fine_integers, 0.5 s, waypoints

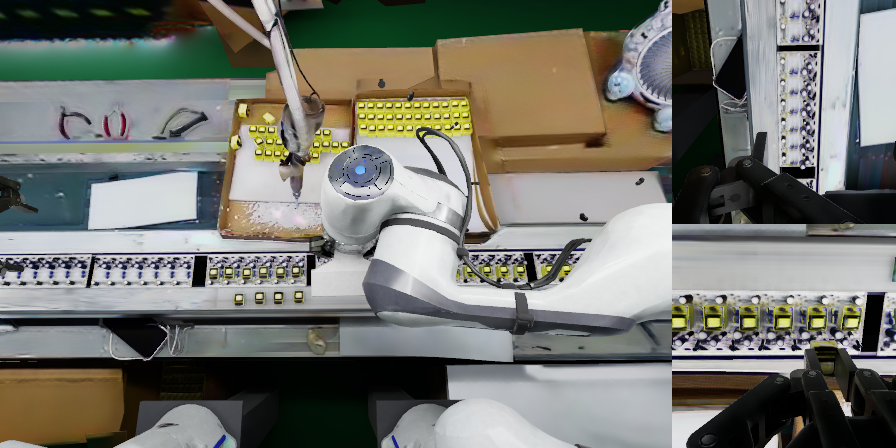R 341 -68 61, -6 2 -100, -2 100 2, 17. L 338 433 201, 0 0 -100, 100 0 0, 88. Camera 191 -54 762, 29 1 -96, 0 -100 -1
34141,-6791,6060,296,-30857,-368,1738,33787,43263,20076,-22139,-22245,25,8822

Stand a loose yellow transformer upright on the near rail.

29353,-2592,3916,31,-31400,-47,17,33797,43255,20083,-22151,-22229,22,8840
